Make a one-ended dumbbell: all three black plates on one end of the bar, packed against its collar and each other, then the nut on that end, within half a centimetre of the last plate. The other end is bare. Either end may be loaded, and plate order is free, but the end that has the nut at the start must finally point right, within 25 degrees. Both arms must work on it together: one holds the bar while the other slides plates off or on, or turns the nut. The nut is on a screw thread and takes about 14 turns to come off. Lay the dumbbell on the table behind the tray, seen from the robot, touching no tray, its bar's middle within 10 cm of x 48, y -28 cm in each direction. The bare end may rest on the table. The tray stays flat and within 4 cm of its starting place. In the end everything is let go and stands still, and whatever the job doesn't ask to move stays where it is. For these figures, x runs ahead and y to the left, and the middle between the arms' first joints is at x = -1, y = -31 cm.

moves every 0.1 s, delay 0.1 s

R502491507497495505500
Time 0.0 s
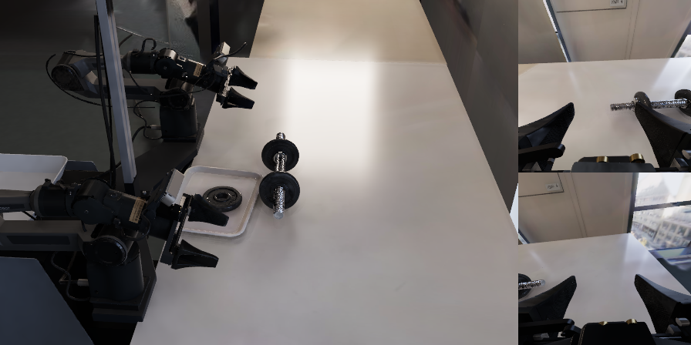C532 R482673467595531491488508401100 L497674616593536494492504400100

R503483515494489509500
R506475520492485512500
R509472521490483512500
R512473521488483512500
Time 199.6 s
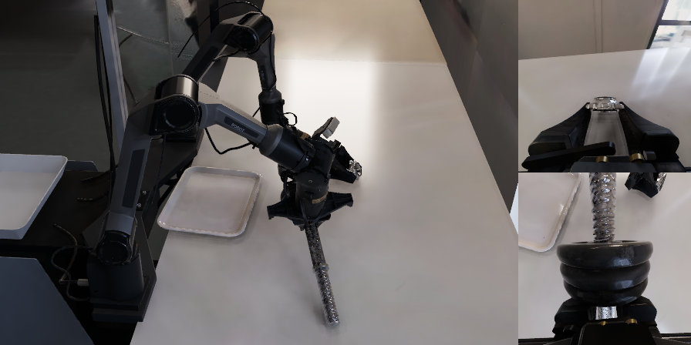C532 R524693505503589545599491512022 L560708575586537465463499407046

R503493502 L502492497499501494490
R503493502 L501492497499501495490
R503494502 L501492497499501495490
R503494502 L501494497499501496490
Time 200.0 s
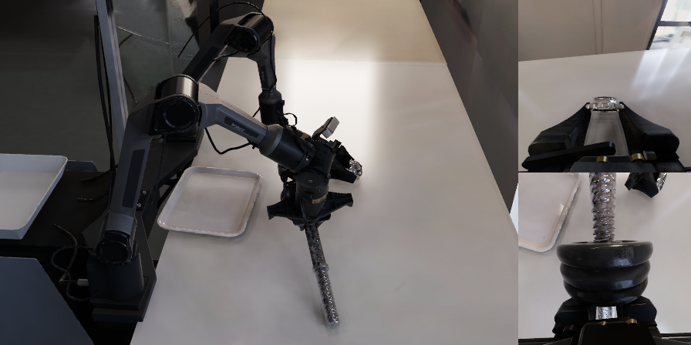C532 R524693505503589545599491512022 L560707575587534464462500407046

R503493502 L500496498
R503493502 L500499498
R503494502
R503493502
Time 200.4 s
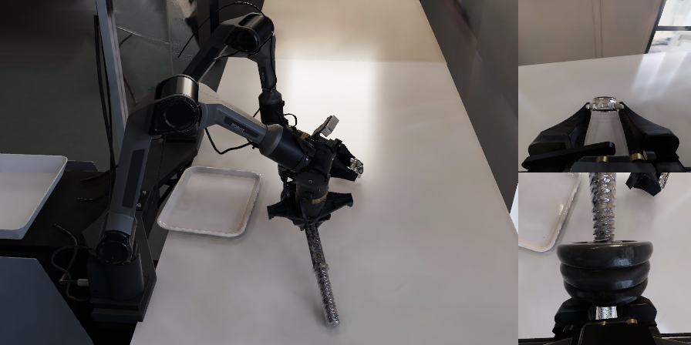C532 R524693505503589545599491512022 L561706575588532464462500408046

R503493502
R503493502
R503493502 L500503500
R503494502 L500505500
R503494502 L500507500
R503494502 L501507499
R503493502 L501506499
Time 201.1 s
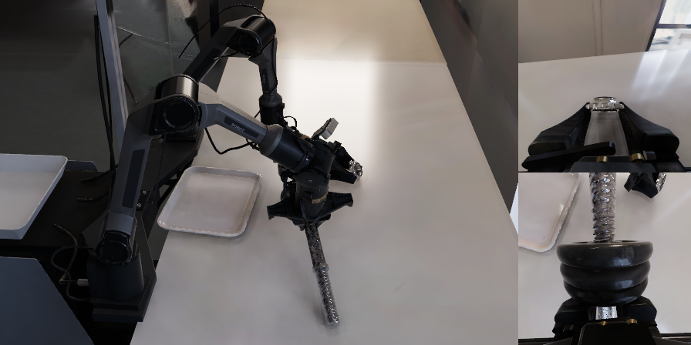C532 R524693505503589545599491512022 L560709575587534464462500408046

R503493502 L502504499
R503494502 L501505499
R503493502 L500508500
R503493502 L500510500500500501490
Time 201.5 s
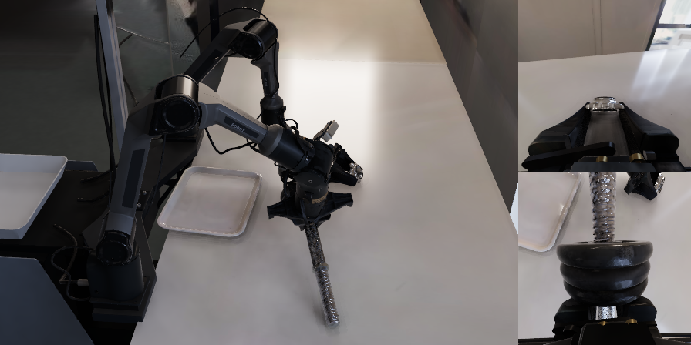C532 R524693505503589545599491512022 L561710574588532464462500408046

R503493502 L499510500
R503493502 L498509501
R503493502 L497509501
R503493502 L497509502
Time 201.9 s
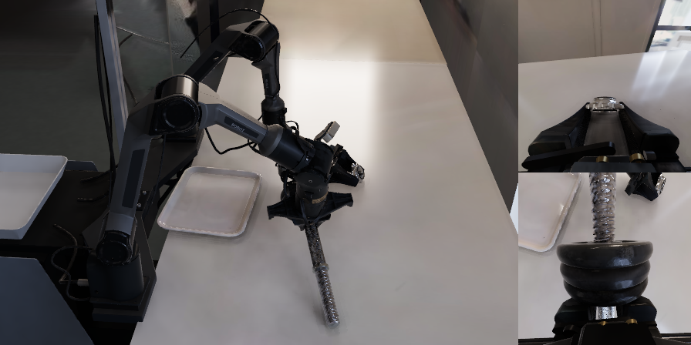C532 R524693505503589545599491512022 L562710574588531463462500408046

R503493502 L497509502
R503493502 L497509502
R503493502 L497509502
R503494502 L497509502501500503490
R503493502 L500500500500500500490
R503493502
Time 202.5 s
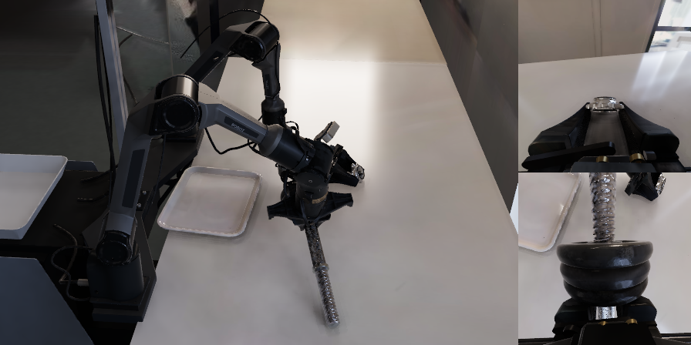C532 R524693505503589545599491512022 L562710574588530463462500408046

R503493502
R503493502
R503494502 L500500500501500502531
R503493503 L500501500501500503531
R503493502 L501499500501500502521
R503494502 L501496499
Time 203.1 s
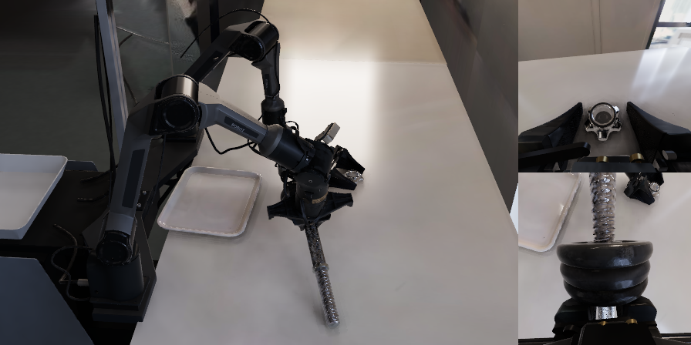C532 R524693505503589545599491512022 L561711574587534463461500408075

R503493502 L501496500
R503493503 L501496500
R503493502 L501491500502499505500
R503493502 L501486501505498512500
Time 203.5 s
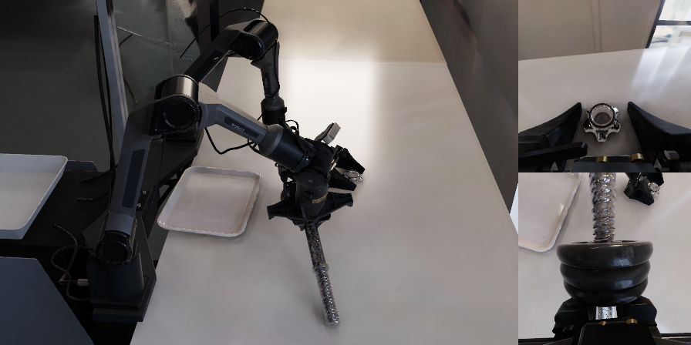C532 R524693505503589545599491512022 L561711574586536464461500408075

R503493502 L500485501507498517500
R503494502 L500486501508498518500
R503494502 L499490502509498519500
R503493502 L499492503509498519500
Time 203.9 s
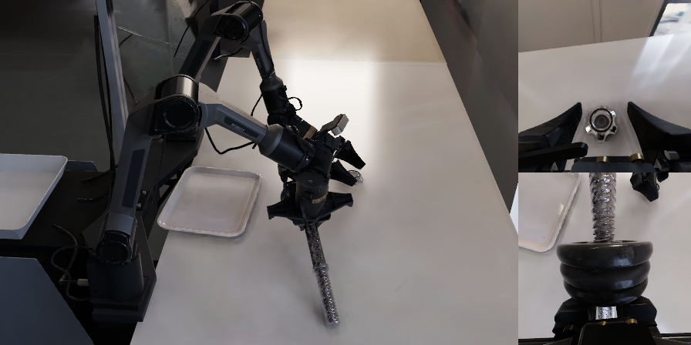C532 R524693505503589545599491512022 L561706573577556469462501407075

R503493502 L498494504509498520500
R503493502 L498494504509498520500
R503493502 L497494504509499520500
R503493502 L497494503509499520500
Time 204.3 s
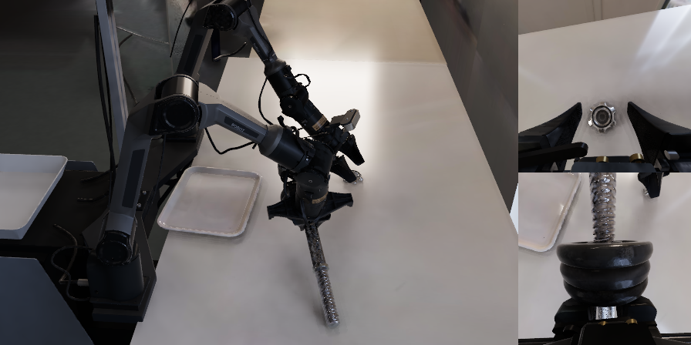C532 R524693505503589545599491512022 L560705574564573476463502407075

R503494502 L497495503508499520500
R503493502 L497494504508499519500
R503493502 L497496504508500520500
R503493502 L495499504507500521500
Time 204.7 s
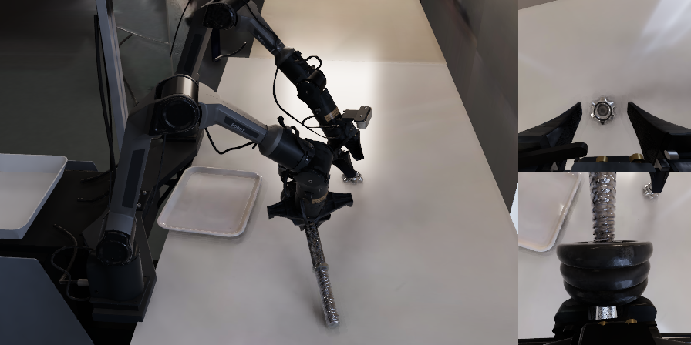C532 R524693505503589545599491512022 L559702574544589485463503407075

R503493502 L494501504507500521500
R503493502 L494501503506501521500
R503493502 L494500503506501522500
R503493502 L494500503505500522500
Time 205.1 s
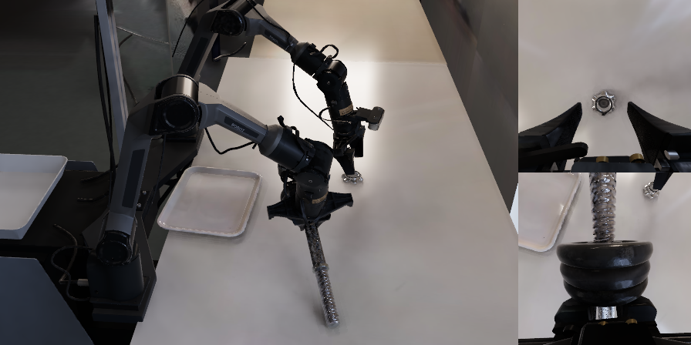C532 R524693505503589545599491512022 L558701575522597493462502408075

R503493502 L494501502503500515500
R503494502 L495502501501500508500
R503493502 L498503500500500503500
R503493502 L500502499
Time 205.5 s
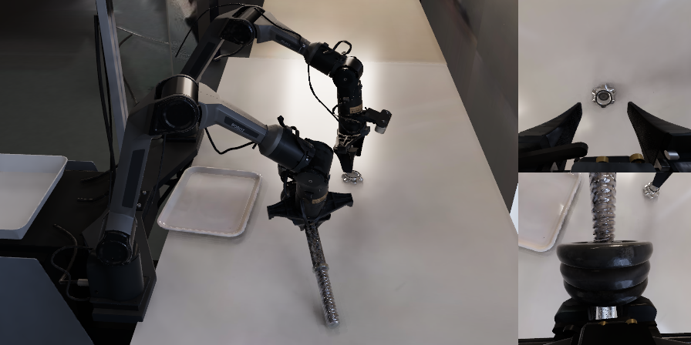C532 R524693505503589545599491512022 L557701576510599496462500408075

R503493502 L501502499
R503493502 L502502499
R503493502 L502501499
R503493502
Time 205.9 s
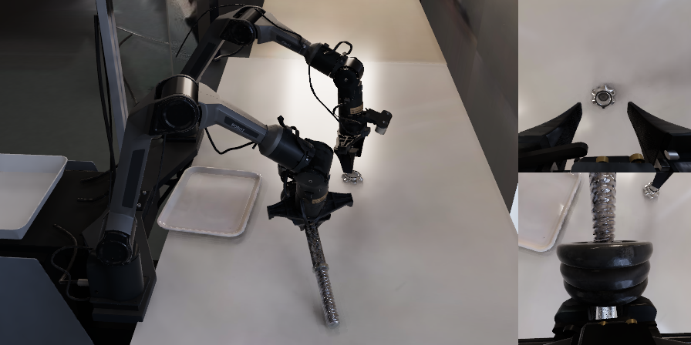C532 R524693505503589545599491512022 L557702576510599496462500408075

R503493502
R503494502
R503493502
R503493502 L501508500502500504487
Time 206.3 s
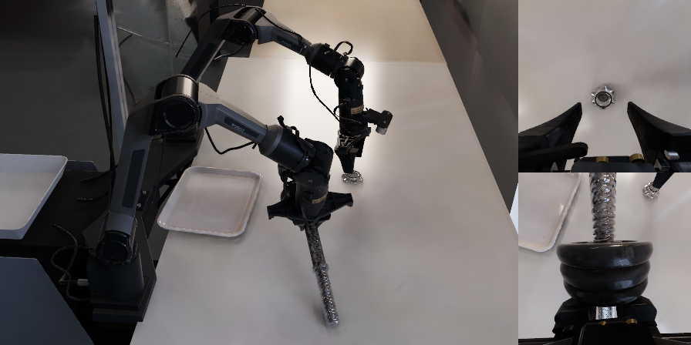C532 R524693505503589545599491512022 L557702576510599496462500407075

R503493502 L502516501503501508487
R503493502 L500515501503501507493
R503493502 L498515502503500507500
R503493503 L499514502502500506500
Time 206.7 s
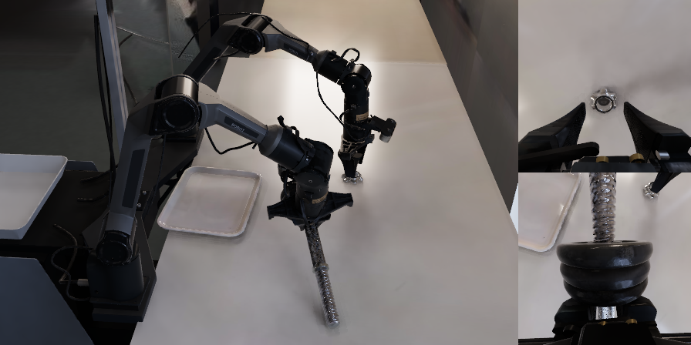C532 R524693505503589545599491512022 L558706576504600498462499408063

R503494502 L500511501502500505500
R503493502 L499510501502500504500
R503493502 L498509501
R503493502 L498508501
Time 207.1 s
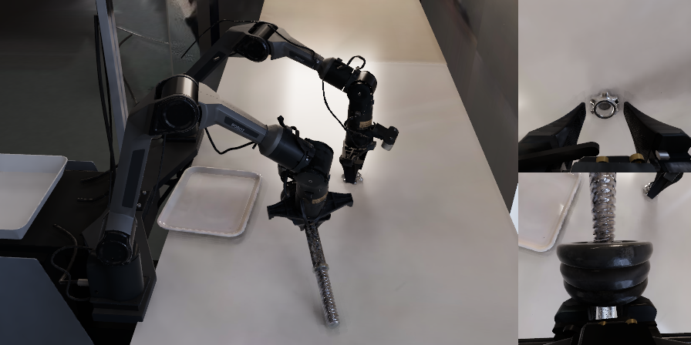C532 R524693505503589545599491512022 L558710576499600500462499408063

R503493502 L498508501
R503493502 L499509500501500501500
R503493502 L498511500
R503493502 L498508500
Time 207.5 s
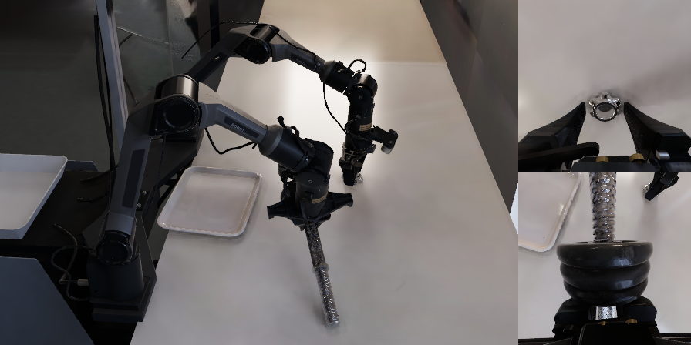C532 R524693505503589545599491512022 L557713576497600500462499408063

R503493502 L500504499
R503493502 L500503499
R503493502 L500503499
R503493502 L500503499
R503494502 L500502499501501500468
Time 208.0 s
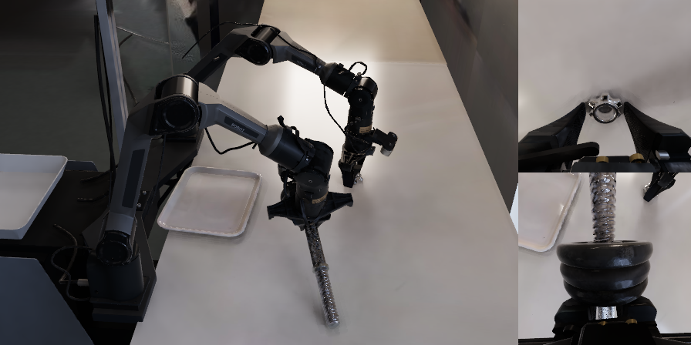C532 R524693505503589545599491512022 L557713576496600500462499408063

R503494502 L500502499501501500468
R503493502 L499503499500501501482
R503493502 L499502500500500501485
R503494502 L499502500501500500485
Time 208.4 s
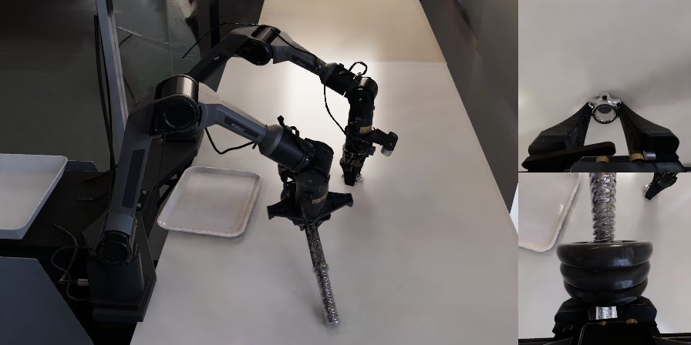C532 R524693505503589545599491512022 L558713576497600501462499408046

R503493502 L499502500500500500485
R503493502 L499502500
R503493502 L499502501
R503493502 L499502500
R503493502 L499502500
R503494503
R503493502
R503493502
R503493502
R503493502 L497485499503502497490
R503493502 L494467498505505493490
R503493502 L491461496506507487490
R503493502 L493456494506508481490
R503493502 L496457492503508476490
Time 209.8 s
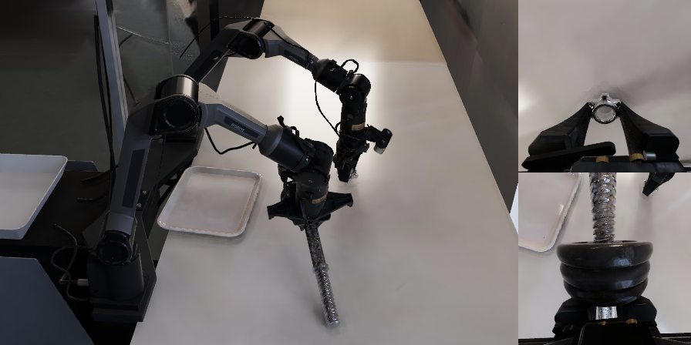C532 R524693505503589545599491512022 L553707575505600507455508411046

R503493502 L497461492501507474490
R503493503 L496464492497507474490
R503493503 L496466492494506475490
R503493502 L495467491491507476490
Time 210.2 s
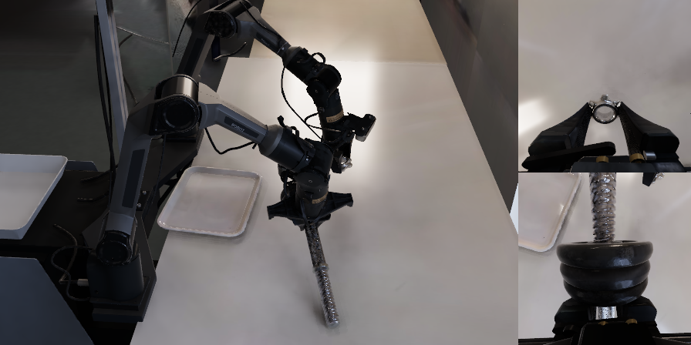C532 R524693505503589545599491512022 L549700573529595506451520415046

R503493502 L495468489489507476490
R503493502 L494469487486508478490
R503494502 L492470486485509479490
R503493502 L491470485483510481490
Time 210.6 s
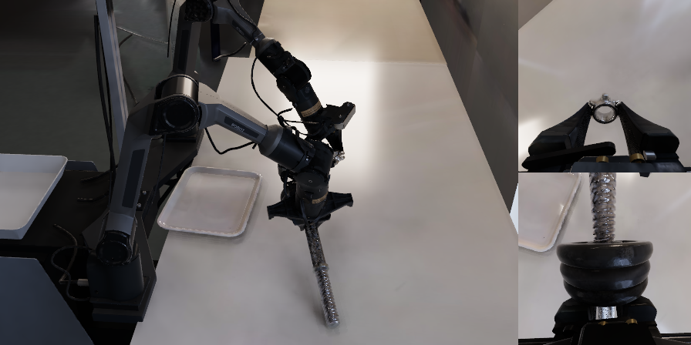C532 R524693505503589545599491512022 L545695571547588494448521417046

R503493502 L490470484482511482490
R503493502 L489469483481512484490
R503493503 L488469484481513485490
R503493503 L488468485481514487490
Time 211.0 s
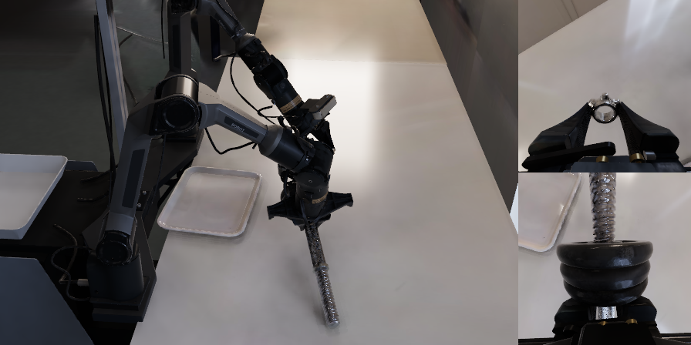C532 R524693505503589545599491512022 L539690566558576470440514421046

R503494502 L487468485482515489490
R503493502 L485469484482516491490
R503493502 L484469484483516491490
R503493502 L484469485484516492490
